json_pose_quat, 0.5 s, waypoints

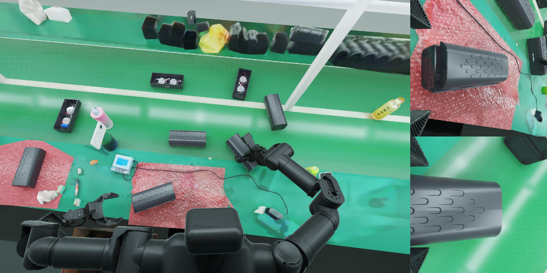R 521 -187 48, 37 30 -88, 62 -78 0, 107. L 175 435 108, 30 -76 -58, -93 -37 0, 108. Camera 79 12 1280, 39 2 -92, 5 -100 0
{"right": {"position": [0.521, -0.187, 0.048], "rotation": [0.081, -0.915, -0.321, -0.232], "gripper": 0.107}, "left": {"position": [0.175, 0.435, 0.108], "rotation": [0.258, 0.737, -0.497, 0.378], "gripper": 0.108}}

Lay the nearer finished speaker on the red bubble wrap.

{"right": {"position": [0.521, -0.186, 0.037], "rotation": [0.082, -0.916, -0.321, -0.229], "gripper": 0.073}}
